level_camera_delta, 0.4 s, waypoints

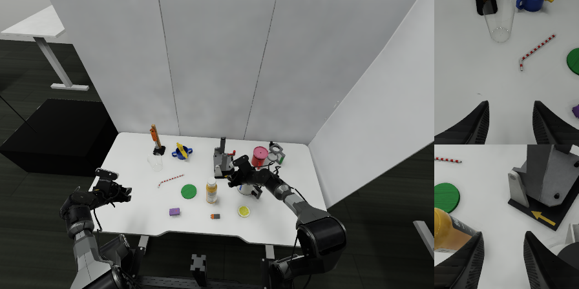R 96 766 447, -49 73 48, 78 12 62, 33. L -345 721 351, 19 77 61, 96 -2 -27, 37. Camera 938, 3 77 63, 100 -3 0

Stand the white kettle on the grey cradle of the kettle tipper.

R574544454508566502501 L500500500500500500501
